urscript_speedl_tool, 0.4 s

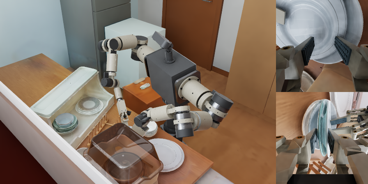R -70 1193 1331, 25 63 -74, 20 -78 -59, 20. L -40 1213 1245, -35 90 25, 73 43 -53, 40. Base. Head -8 56. Camera 1271, 0 56 83, 100 0 0

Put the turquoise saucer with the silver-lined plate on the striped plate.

speedl(in_tool([0.000, -0.012, -0.003, 0.01, 0.00, -0.02]), a=5) # right
rq_move(255) # right
speedl(in_tool([0.001, -0.003, -0.005, 0.00, 0.01, -0.01]), a=5) # left
rq_move(123) # left
set_base([0.000, 0.000, 0.000])
set_head([0.00, 0.00])
